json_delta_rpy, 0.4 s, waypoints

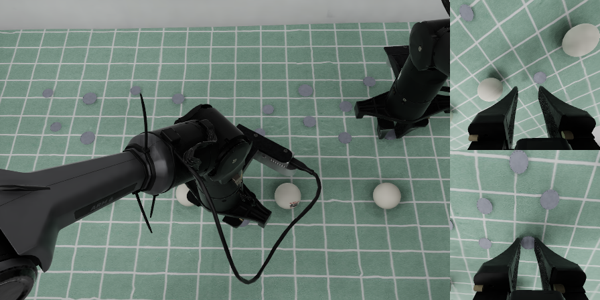R 402 -258 16, 2 0 -100, 5 -100 0, 24. L 255 17 40, 3 0 -100, -53 -85 -2, 34. Camera 10 -13 689, 47 4 -88, 0 -100 -4

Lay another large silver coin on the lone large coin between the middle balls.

{"right": {"position": {"x": -44.3, "y": 80.6, "z": 49.5}, "rotation": {"roll": 0.2, "pitch": -1.6, "yaw": 8.7}, "grip": 0.14}, "left": {"position": {"x": 73.3, "y": 106.8, "z": 40.8}, "rotation": {"roll": -0.8, "pitch": -1.1, "yaw": 12.0}, "grip": 0.33}}
